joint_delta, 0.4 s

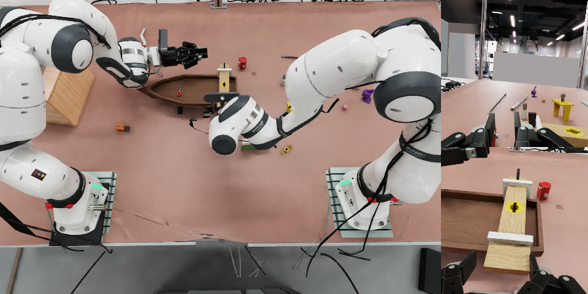R joints 56 24 17 -123 -81 126 134, 317 -9 113, 76 -1 -65, 0 -100 2, 71. L joints -25 42 4 -112 -117 98 149, 538 60 158, 8 -100 3, -99 -7 11, 28. Camera -225 8 1027, 37 -1 -93, -2 -100 0

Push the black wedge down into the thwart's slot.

R501500500498507486504501 L500500500500500500500499
